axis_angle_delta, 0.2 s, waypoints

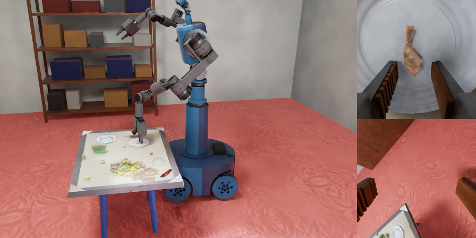R 546 -412 611, 78 -2 -63, -43 -74 -51, 68. L 406 247 18, -1 0 -100, 31 -95 0, 28. Base. Camera 351 2171 865, -9 -93 -34, -100 10 0

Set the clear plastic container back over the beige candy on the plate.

right position: 0.0 0.0 0.0
left position: -0.3 -0.3 0.8; rotation: -0.63 0.38 -0.68 0.5; gripper: 2.8
